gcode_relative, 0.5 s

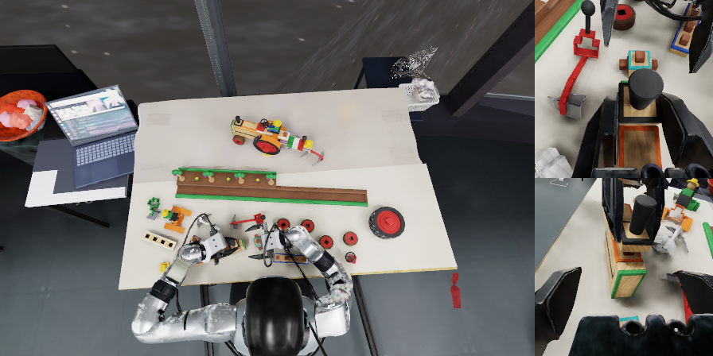R 216 78 90, -6 94 -35, 97 14 20, 83. L 212 133 91, 26 -76 -59, -94 -33 1, 30. Camera 77 4 1031, 37 1 -93, -3 -100 -2

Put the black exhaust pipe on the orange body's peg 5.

T1 G91 G1 X0.0 Y0.0 Z0.0 A0.0 B0.0 C0.0 S83.2
T2 G91 G1 X-0.2 Y0.2 Z-4.6 A0.0 B-0.1 C0.0 S17.3
